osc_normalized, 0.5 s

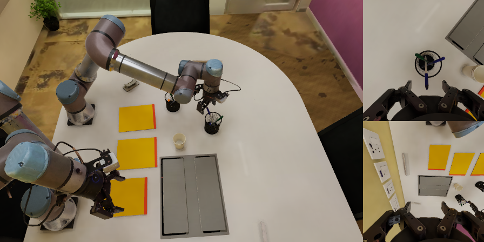R 381 -341 433, 48 0 -87, -3 100 -2, 88. L 731 193 127, -1 1 -100, -78 -62 0, 88. Camera 547 -559 1142, 3 56 -83, 100 -6 0

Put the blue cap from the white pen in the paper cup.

[0.000, 0.000, 0.000, 0.000, 0.000, 0.000, -1.00, 0.004, -0.001, -0.007, 0.000, -0.010, 0.003, -0.04]
